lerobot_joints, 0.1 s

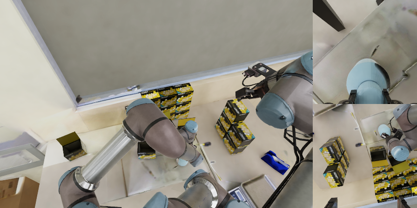R joints 45 -126 110 -95 -71 -41, 372 -359 858, 48 -4 -88, 7 100 0, 87. L joints 37 -32 94 -152 -90 -27, 465 -195 216, 0 -1 -100, 49 87 0, 40. Camera -62 11 1339, 65 0 -76, -1 -100 -1
{"right_j1.pos": 45.2, "right_j2.pos": -125.8, "right_j3.pos": 109.6, "right_j4.pos": -94.6, "right_j5.pos": -70.6, "right_j6.pos": -40.6, "right_grip.pos": 100, "left_j1.pos": 37.2, "left_j2.pos": -32.2, "left_j3.pos": 94.2, "left_j4.pos": -151.8, "left_j5.pos": -90.0, "left_j6.pos": -26.6, "left_grip.pos": 46}

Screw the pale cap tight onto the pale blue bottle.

{"right_j1.pos": 45.2, "right_j2.pos": -125.8, "right_j3.pos": 109.6, "right_j4.pos": -94.6, "right_j5.pos": -70.6, "right_j6.pos": -40.6, "right_grip.pos": 100, "left_j1.pos": 37.2, "left_j2.pos": -32.0, "left_j3.pos": 94.2, "left_j4.pos": -151.9, "left_j5.pos": -89.8, "left_j6.pos": -10.1, "left_grip.pos": 0}
